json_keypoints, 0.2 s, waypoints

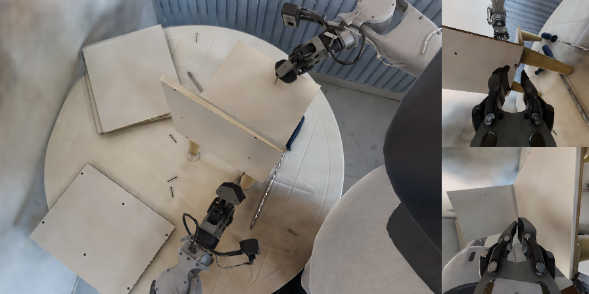R 379 -220 222, 32 90 -29, -10 -27 -96, 2. L 277 45 161, 18 -98 0, -23 -4 -97, 21. Camera 216 163 1075, 17 -18 -97, -74 -67 0
{"right": {"points": [340.4, -328.1, 256.6, 380.1, -216.9, 232.4, 377.8, -222.9, 211.3]}, "left": {"points": [255.2, 163.0, 161.1, 272.3, 44.1, 141.1, 281.6, 45.8, 181.0]}}

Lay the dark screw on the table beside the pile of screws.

{"right": {"points": [374.2, -376.9, 261.7, 416.3, -271.8, 220.6, 412.1, -279.2, 202.5]}, "left": {"points": [262.3, 165.7, 157.2, 279.4, 47.0, 136.0, 286.7, 48.1, 177.4]}}
